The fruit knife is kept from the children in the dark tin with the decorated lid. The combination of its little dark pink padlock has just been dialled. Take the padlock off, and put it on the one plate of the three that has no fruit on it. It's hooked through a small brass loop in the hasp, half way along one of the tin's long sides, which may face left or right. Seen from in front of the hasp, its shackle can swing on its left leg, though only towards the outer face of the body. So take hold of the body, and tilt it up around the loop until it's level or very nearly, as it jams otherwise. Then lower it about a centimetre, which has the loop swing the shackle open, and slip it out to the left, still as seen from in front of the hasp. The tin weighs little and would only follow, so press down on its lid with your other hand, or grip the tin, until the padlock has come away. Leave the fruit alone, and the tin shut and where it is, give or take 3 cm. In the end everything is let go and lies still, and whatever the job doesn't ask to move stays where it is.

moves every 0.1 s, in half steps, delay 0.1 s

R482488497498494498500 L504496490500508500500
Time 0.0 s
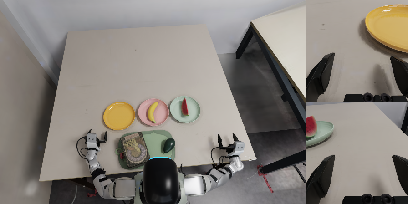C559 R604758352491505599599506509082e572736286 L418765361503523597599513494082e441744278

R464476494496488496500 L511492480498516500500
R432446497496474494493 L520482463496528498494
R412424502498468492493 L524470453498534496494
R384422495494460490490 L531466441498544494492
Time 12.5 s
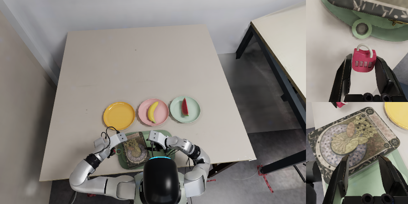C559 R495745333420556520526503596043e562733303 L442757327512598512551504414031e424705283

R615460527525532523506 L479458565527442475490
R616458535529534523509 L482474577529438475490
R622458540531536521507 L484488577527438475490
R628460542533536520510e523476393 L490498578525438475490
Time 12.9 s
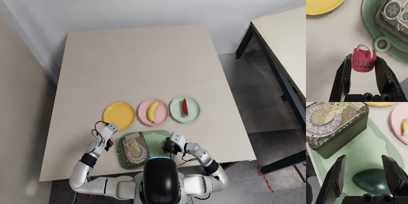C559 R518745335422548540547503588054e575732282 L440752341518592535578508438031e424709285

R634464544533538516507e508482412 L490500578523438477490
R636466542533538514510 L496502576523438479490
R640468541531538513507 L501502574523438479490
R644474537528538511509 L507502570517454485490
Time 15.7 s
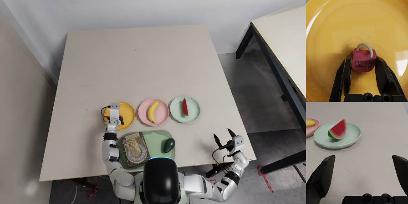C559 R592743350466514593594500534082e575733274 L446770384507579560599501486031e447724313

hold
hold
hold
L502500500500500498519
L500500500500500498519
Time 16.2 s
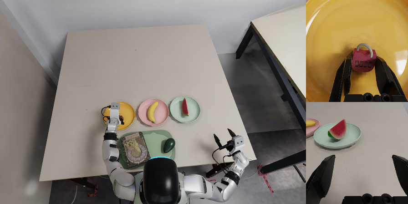C559 R592743350466513593594500534082e575733274 L447771384508580560599501486033e447724314

L500500500500500500516
L494496502
L494496504
L496496502
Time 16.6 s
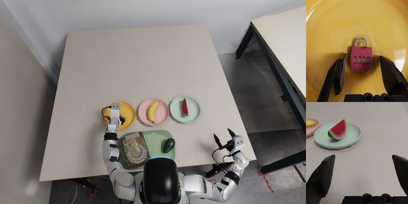C559 R592743350466513593594500534082e575733274 L447771383509580559599500485049e447724313

L496496502
L498478502510500498508
L498464498518500497508
L500440494530500495517
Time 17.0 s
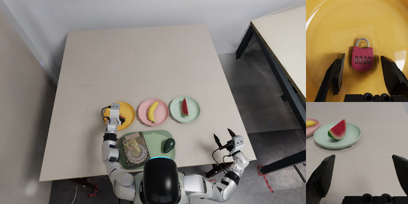C559 R592743350466513593594500534082e575733274 L446769383509577563599501486056e445726311

L504420494540500494513
L504408492544500492518
L504406492547500490512
L502422494536500492508
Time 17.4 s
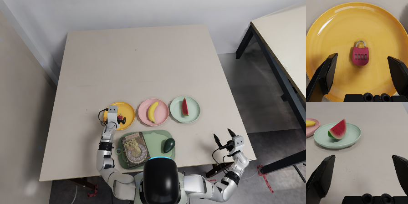C559 R592743350466514593594500534082e575733274 L447760381511564576599500485076e440731303

L500438496528500495500
L496462500516498499500
L494482500508498498500
L492490502
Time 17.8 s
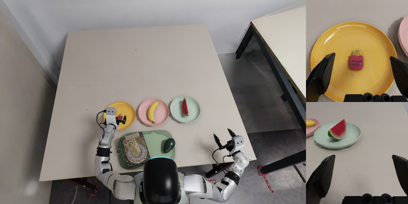C559 R592743350466514593594500534082e575733274 L448751380513552584599500485081e438733298

L494496500
L492498500
L492498500
L494498498
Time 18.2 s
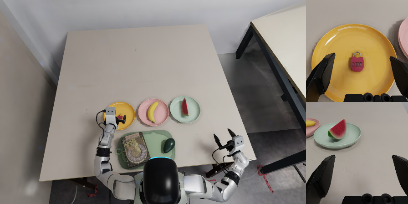C559 R592743350466514593594500534082e575733274 L447750380513551585599500485081e438733298

L496500498
hold
hold
hold
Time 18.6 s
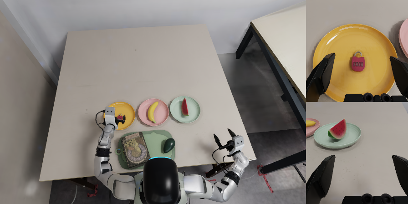C559 R592743350466514593594500534082e575733274 L447750380512551585599500486081e437733298

hold
hold
hold
hold
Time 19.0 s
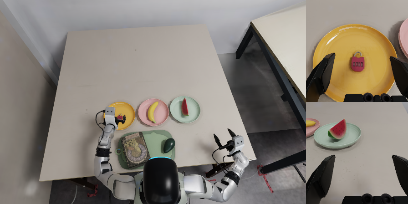C559 R592743350466514593594500534082e575733274 L447750380513551585599500486081e437733298

hold
hold
hold
hold
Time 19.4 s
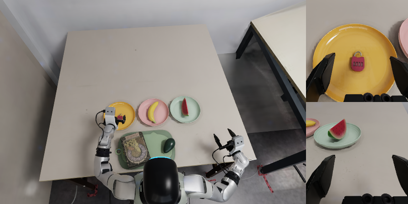C559 R592743350466514593594500534082e575733274 L447750380513551585599500486081e437733298

hold
hold
hold
hold
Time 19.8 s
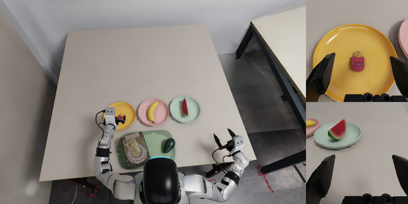C559 R592743350466514593594500534082e575733274 L447750380513551585599500486081e437733298

done
